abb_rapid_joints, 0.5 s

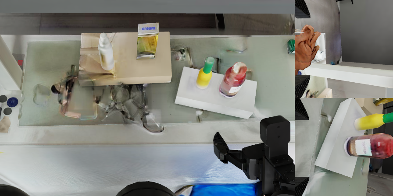R joints 45 -21 -37 -119 -19 27 34, 287 -465 13, 74 15 -65, 20 -98 1, 105. L joints 73 12 6 -149 9 -4 -1, 260 222 164, 95 -15 -27, -15 -99 1, 105. Camera 5 -214 857, 40 -4 -92, -2 -100 3
T_ROB_R: MoveAbsJ [45.4,-20.9,-37.4,-119.2,-19.0,27.3,34.4], vmax, fine, tool0;
T_ROB_R: g_MoveTo 105.1;
T_ROB_L: MoveAbsJ [73.2,11.9,5.9,-148.6,8.7,-3.8,-0.8], vmax, fine, tool0;
T_ROB_L: g_MoveTo 105.2;

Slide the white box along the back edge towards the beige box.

T_ROB_R: MoveAbsJ [41.8,-15.8,-29.1,-129.5,-22.2,38.6,14.8], vmax, fine, tool0;
T_ROB_R: g_MoveTo 105.2;
